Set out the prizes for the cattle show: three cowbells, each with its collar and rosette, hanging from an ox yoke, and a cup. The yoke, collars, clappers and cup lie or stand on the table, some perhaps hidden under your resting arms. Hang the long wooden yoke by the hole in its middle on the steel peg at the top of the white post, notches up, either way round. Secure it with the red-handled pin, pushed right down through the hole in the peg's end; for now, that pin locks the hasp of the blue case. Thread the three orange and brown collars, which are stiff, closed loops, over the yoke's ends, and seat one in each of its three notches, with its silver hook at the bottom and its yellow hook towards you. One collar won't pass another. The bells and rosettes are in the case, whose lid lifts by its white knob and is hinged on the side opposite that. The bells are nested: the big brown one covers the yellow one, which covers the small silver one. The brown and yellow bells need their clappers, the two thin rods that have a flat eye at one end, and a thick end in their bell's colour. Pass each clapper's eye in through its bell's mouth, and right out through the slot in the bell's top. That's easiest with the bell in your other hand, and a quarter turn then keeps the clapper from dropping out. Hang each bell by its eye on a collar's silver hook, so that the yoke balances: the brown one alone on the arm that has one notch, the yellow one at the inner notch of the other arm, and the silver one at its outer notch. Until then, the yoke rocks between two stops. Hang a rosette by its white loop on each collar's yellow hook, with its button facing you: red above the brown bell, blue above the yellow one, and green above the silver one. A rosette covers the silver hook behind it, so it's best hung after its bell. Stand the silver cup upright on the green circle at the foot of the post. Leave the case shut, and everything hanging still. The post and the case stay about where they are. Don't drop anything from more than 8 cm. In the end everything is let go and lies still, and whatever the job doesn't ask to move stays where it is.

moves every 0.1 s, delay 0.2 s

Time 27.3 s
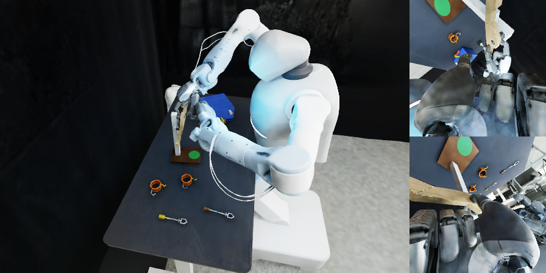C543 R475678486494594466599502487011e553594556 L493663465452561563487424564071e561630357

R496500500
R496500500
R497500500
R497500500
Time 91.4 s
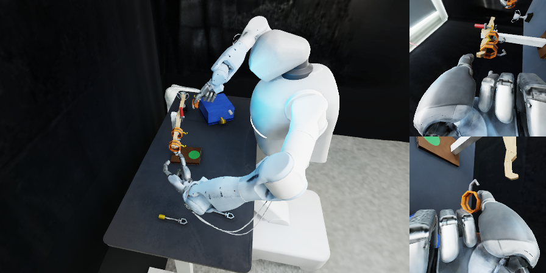C543 R489694536444556438485420442049e576612589 L471689421495478597431571512063e559640360

R485492510510493511490e501501501
R485491510511492512490e500502501
R484489509513491512490e500502501
R484488508513491513490e500502501
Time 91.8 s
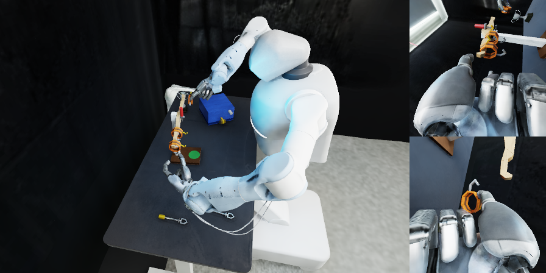C543 R483690540442556441506430428049e576613589 L471689421495478597431571512063e559640360

R485487508514490513490e500501501
R486487506515490513490e501501501
R486486504515490513490e500502501
R487485503515489514490e501502501
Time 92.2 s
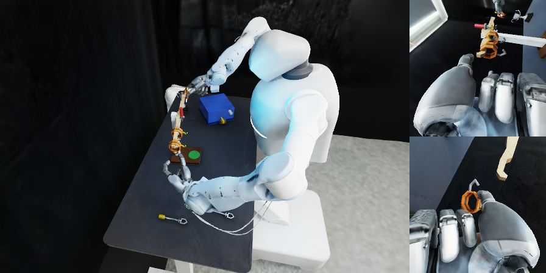C543 R476684543439557444530452418049e576613590 L471689421495478597431571512063e559640360

R489485502516488514490e501502501
R491487500517488513490e501502501
R493487498516488513490e501502501
R495488496516488512490e501501501
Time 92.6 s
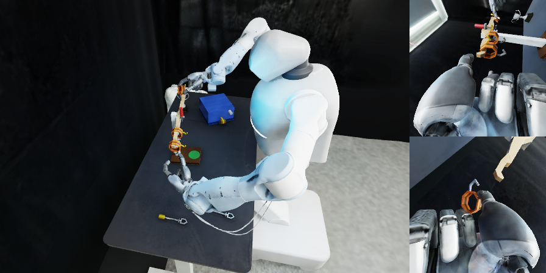C543 R471677544437557447553482417049e576614590 L471689421495478597431571512063e559640360

R496489495517487512490e500501501
R497491495517487512490e500502501
R499493494517488512490e500502501
R501495492517488511490e500502501
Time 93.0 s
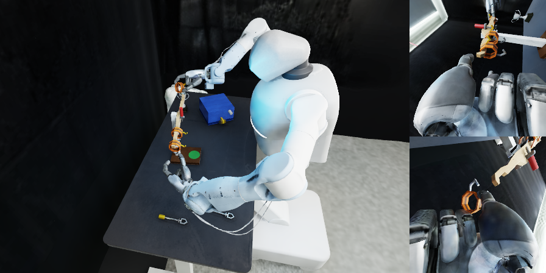C543 R469672541437559450569514429049e576615590 L471689421495478597431571512063e559640360

R502496492516488510490e501502501
R503498493515489509490e501502501
R503499493515489509490e501502501
R504501493515489509490e500501501
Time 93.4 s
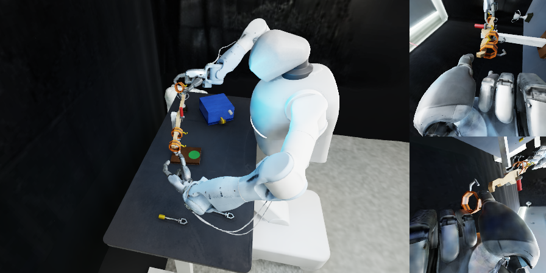C543 R469670537436561453576541450049e577616591 L471689421495478597431571512063e559640360

R505502493514490508490e500501500
R506503494513491507490e501501501
R506504495512491506490e501501501
R505504496511492505490e500501501
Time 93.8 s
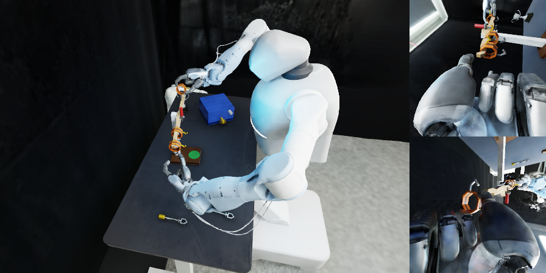C543 R472670534435563457576560474049e577616591 L471689421495478597431571512063e559640360

R504505496510493505490e500501500
R504505497509494504490e500501500
R504504498507495504490e501501501
R503503499505496503490e501501501
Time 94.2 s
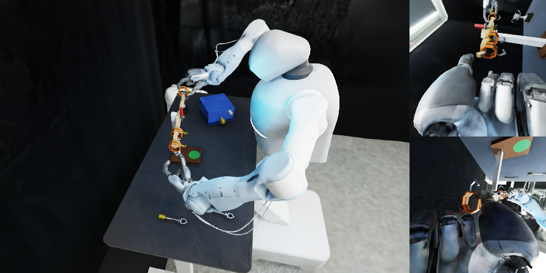C543 R474672532436565460573568492049e577617591 L471689421495478597431571512063e559640360

R502502499504497502490e500500500
Re500500500
Re500500500
hold
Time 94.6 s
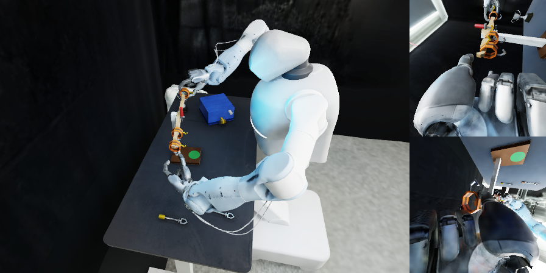C543 R475673531435566461571570500049e577617591 L471689421495478597431571512063e559640360

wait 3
R499501501
R498502502501499499490
R498501495
R498501488e497507500
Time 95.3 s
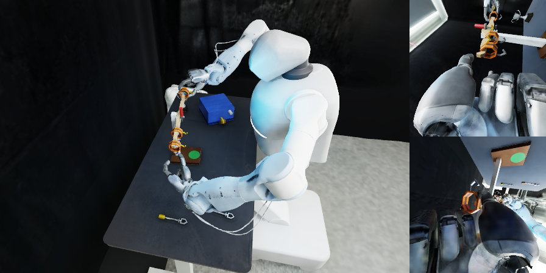C543 R474674532436566461572570501049e576617591 L471689421495478597431571512064e559640360

R499502486e496509500
R500502492
R500501491
R499502489
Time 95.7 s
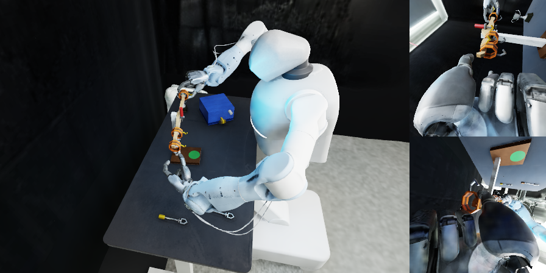C543 R474674527436566461572570501049e575618591 L471689421495478597431571512064e559640360

R499502489
R499501490e497507500
R500501491e499508501
R500501493
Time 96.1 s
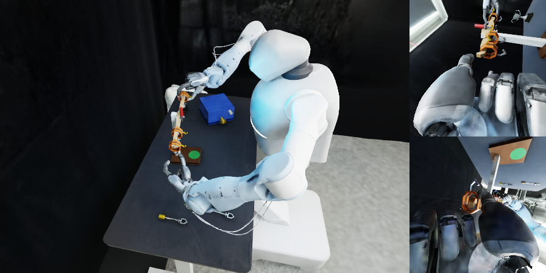C543 R473674522436566461572570501049e573619589 L471689421495478597431571512064e559640360

R499501493
R499501493
R500501494
R500501495e499507501
